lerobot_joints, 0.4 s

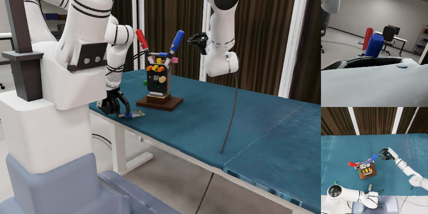R joints 60 -88 -2 -56 -81 69 81, 496 -60 285, -22 97 14, 95 18 27, 0, tips -6 103 109, -25 105 143, -24 69 86, -40 74 73, -55 78 62. L joints -89 -112 -37 -80 -75 89 -11, 250 37 14, 33 -56 -76, -5 80 -60, 19, tips -13 96 117, 3 116 149, 10 72 83, 28 75 80, 45 79 71. Camera -314 -648 377, 70 63 -35, 67 -74 0
{"right_j1.pos": 59.7, "right_j2.pos": -87.5, "right_j3.pos": -1.6, "right_j4.pos": -56.1, "right_j5.pos": -80.5, "right_j6.pos": 69.1, "right_j7.pos": 81.5, "right_grip.pos": 0, "right_thumb_x.pos": -6.1, "right_thumb_y.pos": 102.7, "right_thumb_z.pos": 108.5, "right_index_x.pos": -24.6, "right_index_y.pos": 105.1, "right_index_z.pos": 142.9, "right_middle_x.pos": -23.9, "right_middle_y.pos": 68.8, "right_middle_z.pos": 86.0, "right_ring_x.pos": -39.5, "right_ring_y.pos": 74.4, "right_ring_z.pos": 73.4, "right_little_x.pos": -55.3, "right_little_y.pos": 77.5, "right_little_z.pos": 62.0, "left_j1.pos": -89.3, "left_j2.pos": -112.0, "left_j3.pos": -37.1, "left_j4.pos": -79.9, "left_j5.pos": -74.7, "left_j6.pos": 89.3, "left_j7.pos": -10.8, "left_grip.pos": 18, "left_thumb_x.pos": -12.8, "left_thumb_y.pos": 96.4, "left_thumb_z.pos": 117.4, "left_index_x.pos": 3.1, "left_index_y.pos": 116.3, "left_index_z.pos": 148.8, "left_middle_x.pos": 10.2, "left_middle_y.pos": 72.4, "left_middle_z.pos": 83.2, "left_ring_x.pos": 28.4, "left_ring_y.pos": 75.2, "left_ring_z.pos": 79.9, "left_little_x.pos": 45.0, "left_little_y.pos": 79.5, "left_little_z.pos": 70.7}

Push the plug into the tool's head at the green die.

{"right_j1.pos": 59.7, "right_j2.pos": -87.5, "right_j3.pos": -1.6, "right_j4.pos": -56.1, "right_j5.pos": -80.5, "right_j6.pos": 69.1, "right_j7.pos": 81.5, "right_grip.pos": 0, "right_thumb_x.pos": -6.2, "right_thumb_y.pos": 102.6, "right_thumb_z.pos": 108.8, "right_index_x.pos": -24.6, "right_index_y.pos": 105.1, "right_index_z.pos": 142.9, "right_middle_x.pos": -23.9, "right_middle_y.pos": 68.8, "right_middle_z.pos": 86.0, "right_ring_x.pos": -39.5, "right_ring_y.pos": 74.4, "right_ring_z.pos": 73.4, "right_little_x.pos": -55.3, "right_little_y.pos": 77.5, "right_little_z.pos": 62.0, "left_j1.pos": -89.3, "left_j2.pos": -111.0, "left_j3.pos": -37.8, "left_j4.pos": -80.4, "left_j5.pos": -75.2, "left_j6.pos": 89.3, "left_j7.pos": -10.7, "left_grip.pos": 0, "left_thumb_x.pos": -12.7, "left_thumb_y.pos": 96.2, "left_thumb_z.pos": 117.8, "left_index_x.pos": 3.1, "left_index_y.pos": 116.5, "left_index_z.pos": 148.8, "left_middle_x.pos": 10.2, "left_middle_y.pos": 72.4, "left_middle_z.pos": 83.2, "left_ring_x.pos": 28.4, "left_ring_y.pos": 75.2, "left_ring_z.pos": 79.9, "left_little_x.pos": 45.0, "left_little_y.pos": 79.5, "left_little_z.pos": 70.7}
